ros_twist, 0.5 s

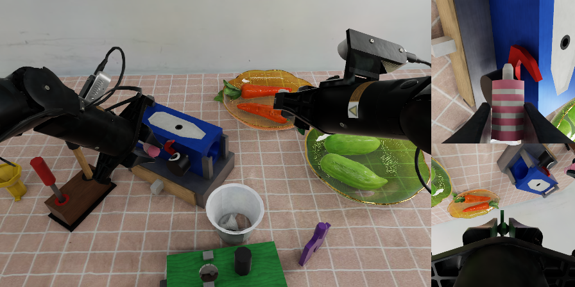R 367 -92 237, 73 35 -59, -15 92 35, 17. L 374 136 151, 42 -42 -80, 64 -49 59, 19. Camera 13 19 529, 70 1 -71, -1 -100 -3

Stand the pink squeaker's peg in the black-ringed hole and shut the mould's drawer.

right_twist: {linear: {x: 0.000, y: 0.000, z: 0.000}, angular: {x: 0.00, y: 0.00, z: 0.00}}
right_gripper: {position: 0.000}
left_twist: {linear: {x: 0.031, y: -0.029, z: 0.016}, angular: {x: -0.48, y: 0.26, z: 0.41}}
left_gripper: {position: 0.000}
